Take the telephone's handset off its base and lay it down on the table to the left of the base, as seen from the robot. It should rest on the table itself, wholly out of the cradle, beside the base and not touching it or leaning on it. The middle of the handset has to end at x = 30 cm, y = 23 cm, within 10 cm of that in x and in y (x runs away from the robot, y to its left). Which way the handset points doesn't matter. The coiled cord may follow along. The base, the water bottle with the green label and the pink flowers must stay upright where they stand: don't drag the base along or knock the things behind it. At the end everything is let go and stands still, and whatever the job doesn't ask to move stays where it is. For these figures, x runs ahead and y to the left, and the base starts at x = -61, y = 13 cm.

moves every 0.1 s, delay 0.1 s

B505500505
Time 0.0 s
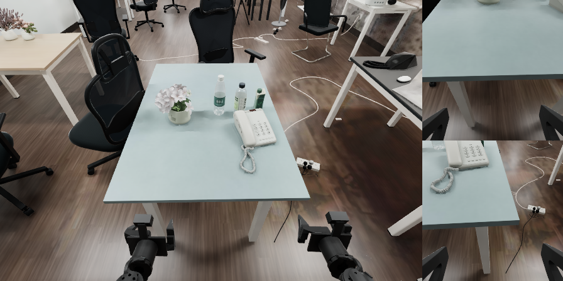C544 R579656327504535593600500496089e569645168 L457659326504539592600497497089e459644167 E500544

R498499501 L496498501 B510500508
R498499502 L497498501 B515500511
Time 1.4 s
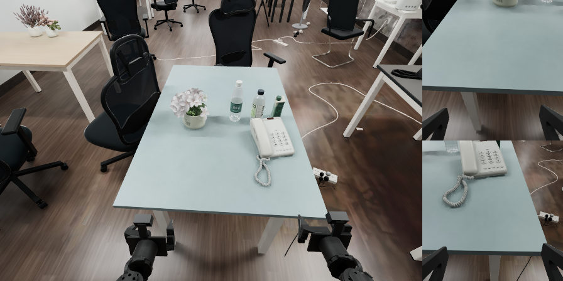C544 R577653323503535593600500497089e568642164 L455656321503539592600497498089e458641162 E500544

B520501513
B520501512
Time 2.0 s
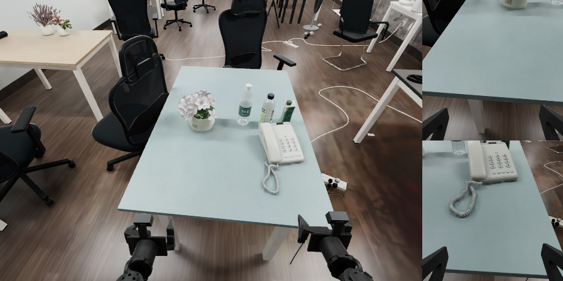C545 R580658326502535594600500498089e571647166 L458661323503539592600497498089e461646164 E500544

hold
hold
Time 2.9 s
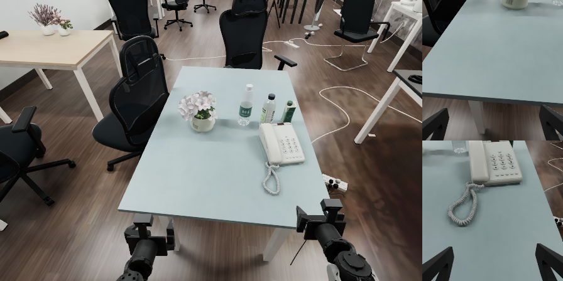C545 R580656334502539592600500499078e572649177 L458659323503539592600497498089e461644164 E500544

R492487569496495499500e517515579
R492485578495495499500e516511589
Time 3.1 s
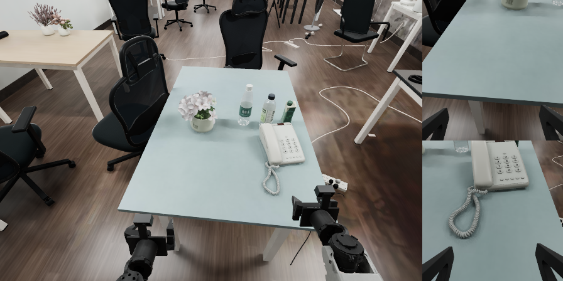C545 R578655343499542591600500501078e574652187 L458659323503539592600497498089e461644164 E500544

R492484585495494499500e514506598
R490483592494494500500e513500606
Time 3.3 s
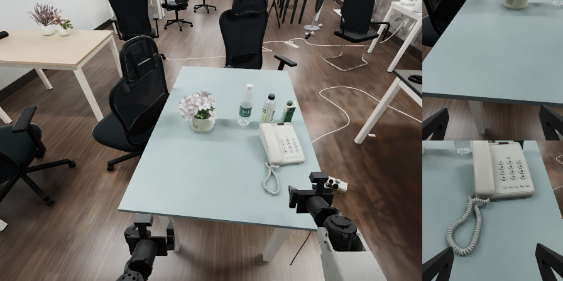C545 R577654353498544590600499503078e576654198 L458659323503539592600497498089e461644164 E500544

R489484599492493500500e514493613
R489484606491492499500e515485621
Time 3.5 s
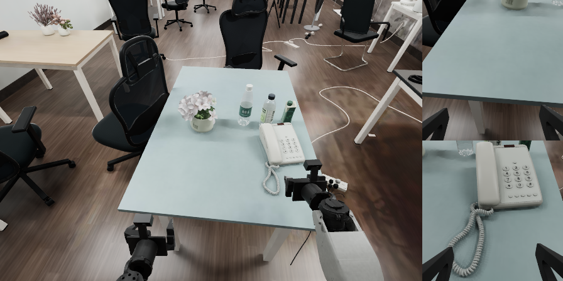C545 R576653363495546588600500506078e577654209 L458659323503539592600497498089e461644164 E500544

R489491608492493499500e511479618
R489496611494495499500e506474615
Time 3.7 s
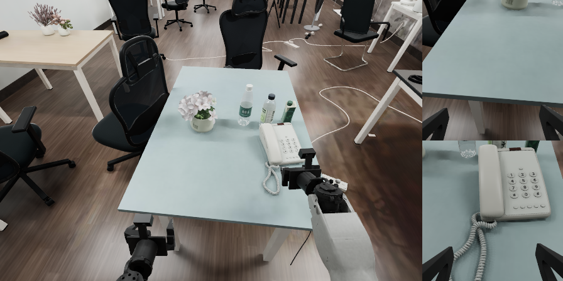C545 R574653372493549587600500508078e578654220 L458659323503539592600497498089e461644164 E500544

R490504604495496499500e502473604
R491510597497497499500e499472594
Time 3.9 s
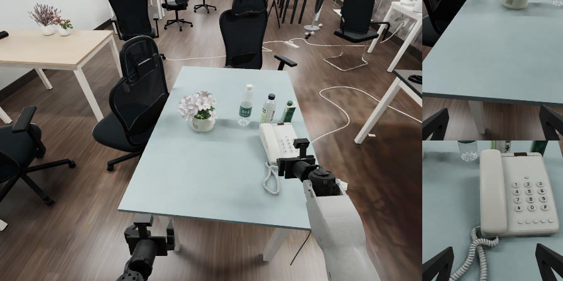C545 R573653383491551586599500510078e579652231 L458659323503539592600497498089e461644164 E500544

R493510580e498474576
R495509563e498478559
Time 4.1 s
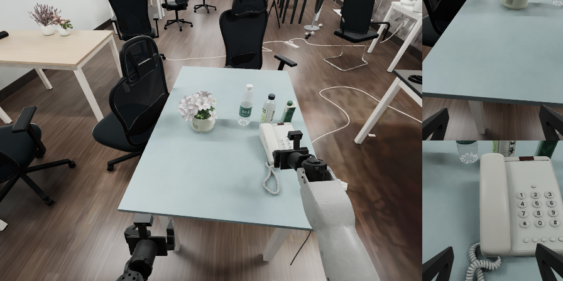C545 R572655394490553584599500512078e579649242 L458659323503539592600497498089e461644164 E500544

R497505541e499485538
R499499519e499492518
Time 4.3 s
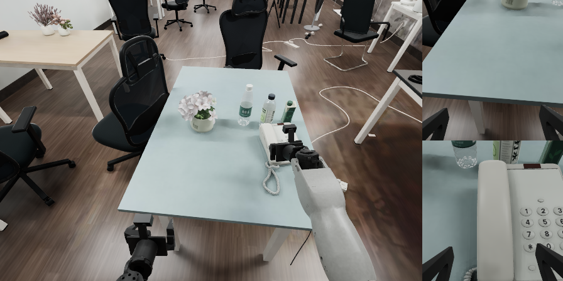C545 R571657404490553584599499512078e579646251 L458659323503539592600497498089e461644164 E500544

R500496504
R499502499
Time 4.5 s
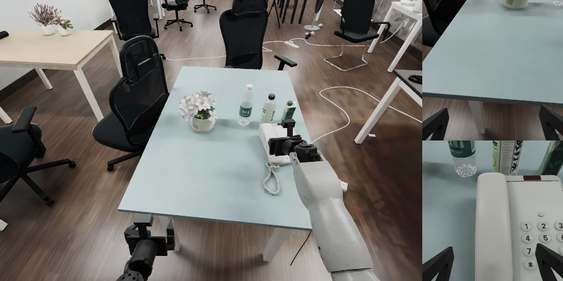C545 R571655408490552585599499513078e578644255 L458659323503539592600497498089e461644164 E500544

R499503499
R499502499
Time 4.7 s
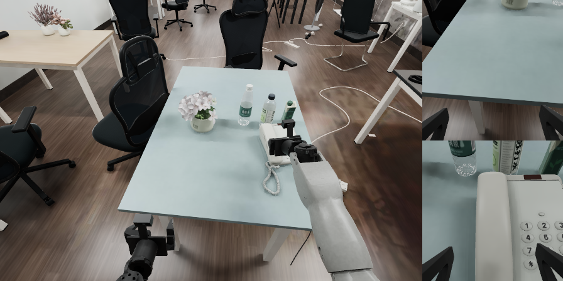C545 R571656408490552584599499513078e578644254 L458659323503539592600497498089e461644164 E500544

hold
hold
hold
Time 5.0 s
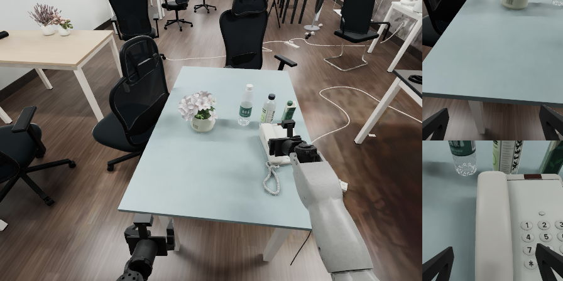C545 R571656408490553584599499513078e578644254 L458659323503539592600497498089e461644164 E500544

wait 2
R499504505
R499507511
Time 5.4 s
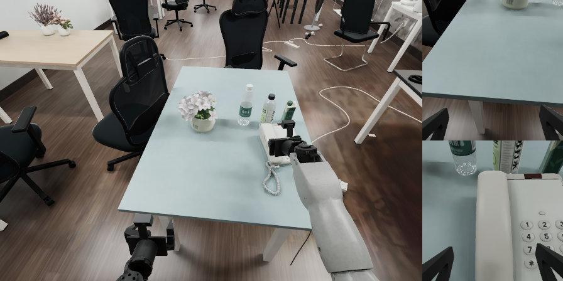C545 R571657408490553584599499513078e578644254 L458659323503539592600497498089e461644164 E500544

R497512521499500501500
R494512529
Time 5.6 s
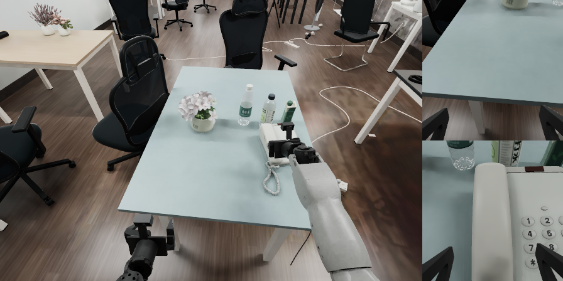C545 R571661409490554583599500512078e578644256 L458659323503539592600497498089e461644164 E500544

R493509531
R494508527
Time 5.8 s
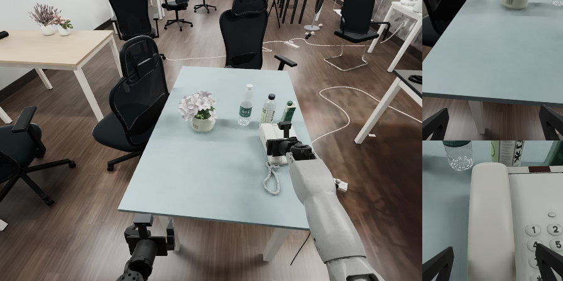C545 R571664415489554583599500512078e577641261 L458659323503539592600497498089e461644164 E500544

R496507520
R497506516
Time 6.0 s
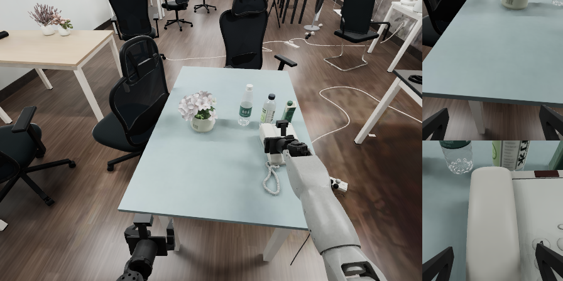C545 R570666419489554583599501512078e576639265 L458659323503539592600497498089e461644164 E500544

R497502509
R496498504
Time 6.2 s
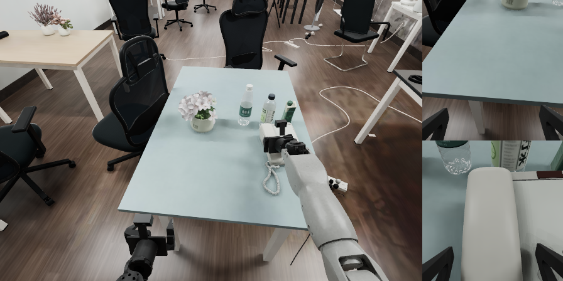C545 R570668422489554583599501512078e576637267 L458659323503539592600497498089e461644164 E500544

R497496502
R498498501
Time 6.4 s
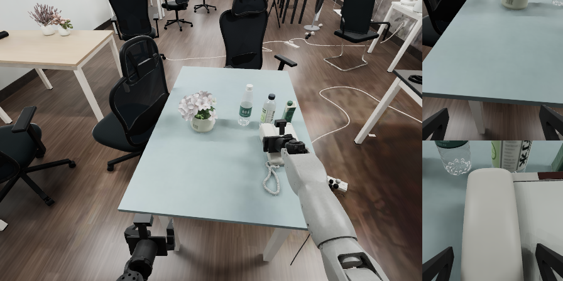C545 R570668422489554583599501512078e575637268 L458659323503539592600497498089e461644164 E500544

R498498501
R498498501
R498499501
R498499501
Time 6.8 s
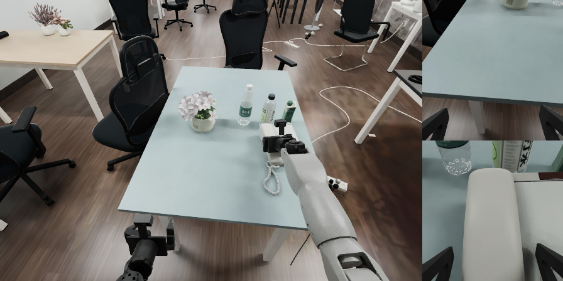C545 R569668422489554583599501513078e575637268 L458659323503539592600497498089e461644164 E500544

hold
hold
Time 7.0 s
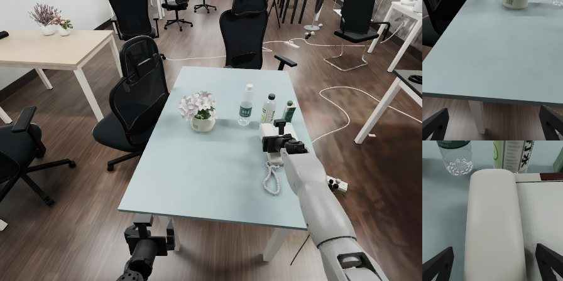C545 R569667422489554583599501513078e575637268 L458659323503539592600497498089e461644164 E500544

hold
hold
R501500500500500500460
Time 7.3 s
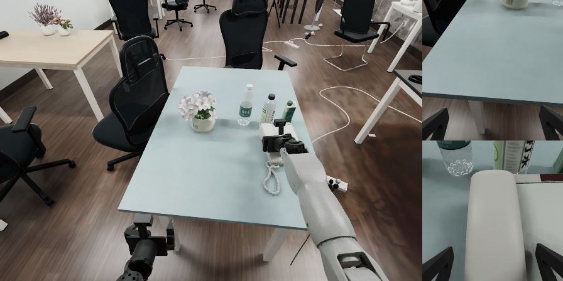C545 R569667422489554584599501513078e575637268 L458659323503539592600497498089e461644164 E500544

R500500500500500500460
R501500500500500500460
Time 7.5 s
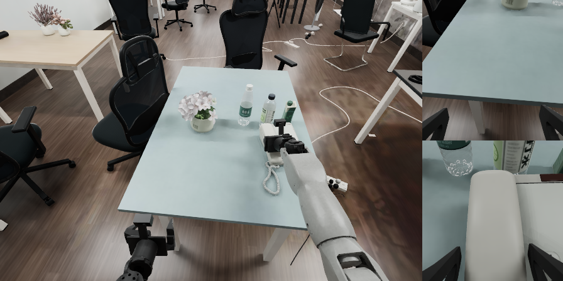C545 R569667422489554584599501513058e575637268 L458659323503539592600497498089e461644164 E500544

R500500500500500500460
R500500500500500500460
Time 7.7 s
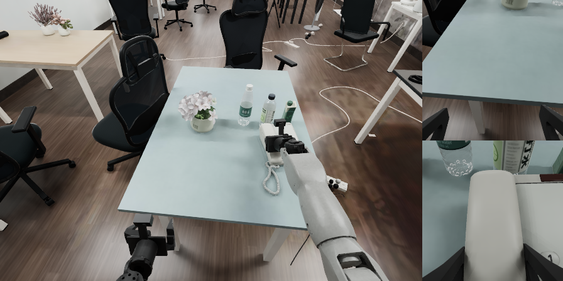C545 R569667422489554584599501513052e575637268 L458659323503539592600497498089e461644164 E500544

R500500500500500500460
hold
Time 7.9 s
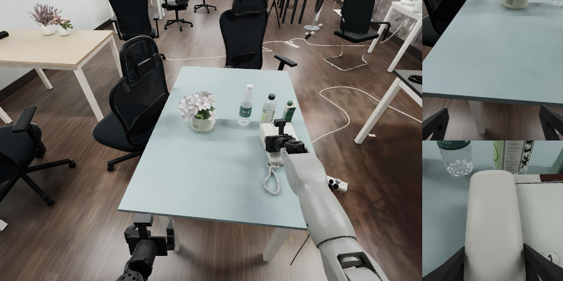C545 R569667422489554584599501513052e575637268 L458659323503539592600497498089e461644164 E500544

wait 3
R500495499
R501489497
R497476495
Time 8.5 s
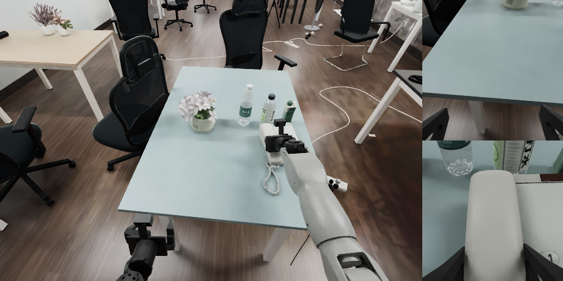C545 R569667422489554583599501513052e575637268 L458659323503539592600497498089e461644164 E500544

R494467494
R473473496498499499490
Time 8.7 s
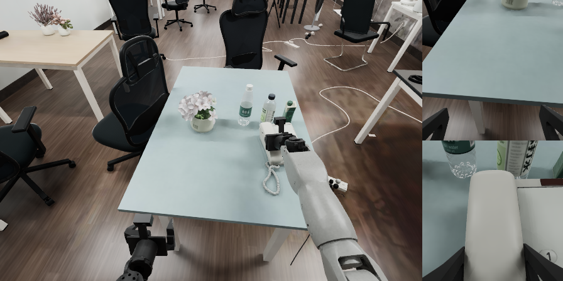C545 R567662421489555583599501513052e575638267 L458659323503539592600497498089e461644164 E500544

R455485498494498498490
R437493500492496499490
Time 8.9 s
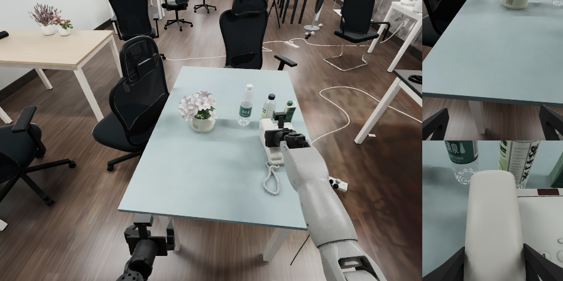C545 R564658420490558581599499512052e573637268 L458659323503539592600497498089e461644164 E500544

R430494501493496500490
R435493502494497500490
